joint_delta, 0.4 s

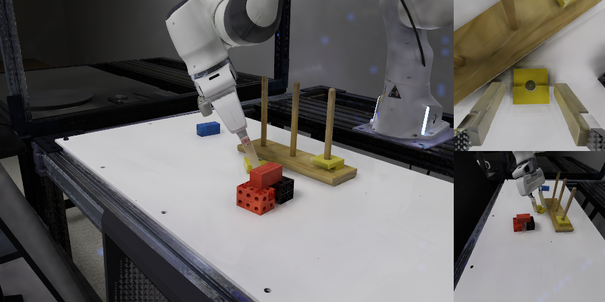R joints -28 30 18 -115 3 121 -115, 494 -54 27, -35 24 -90, 55 84 1, 68. Camera 1068 589 352, -58 -74 -34, -79 62 0

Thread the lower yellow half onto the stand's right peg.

R506516497513491500503499
